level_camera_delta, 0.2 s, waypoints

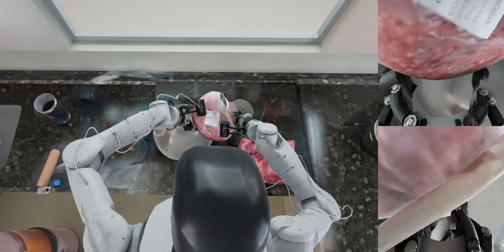R 205 1040 446, -35 64 68, -5 -74 67, 0. L 16 1059 427, 55 79 26, 21 17 -96, 96. Camera 1164, -1 94 35, 100 1 0

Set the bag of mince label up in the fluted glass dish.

R520490520500502504500 L570480520501509492498
